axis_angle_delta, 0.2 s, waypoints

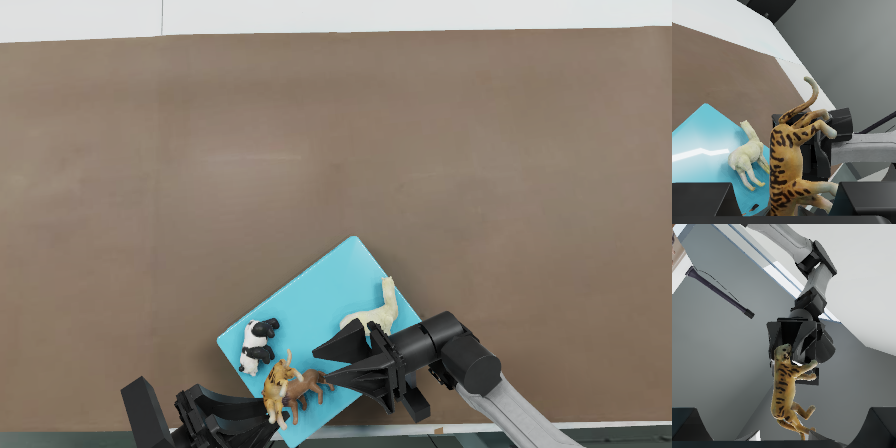R 312 27 293, -33 92 22, -57 -38 73, 42. L 250 95 279, 54 -80 -26, -51 -56 65, 21. Camera 409 8 865, 14 1 -99, -2 -100 -1

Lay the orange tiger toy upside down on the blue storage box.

right position: -0.3 -2.0 -0.4; rotation: -0.50 0.85 -0.16 3.6; gripper: 4.2
left position: 1.7 -0.8 -2.9; rotation: 0.91 0.26 0.34 10.1; gripper: 0.0
